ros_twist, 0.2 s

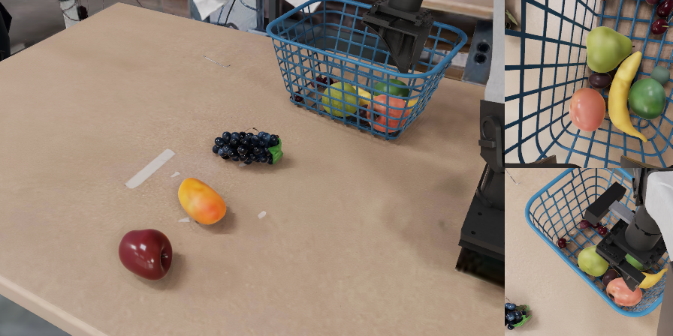R 213 -251 151, 10 20 -98, 2 -98 -19, 74. Camera 20 642 605, 40 -67 -63, -86 -50 -1

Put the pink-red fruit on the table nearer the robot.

twist: {linear: {x: 0.013, y: -0.001, z: -0.048}, angular: {x: 0.14, y: -0.18, z: 0.27}}
gripper: {position: 0.074}
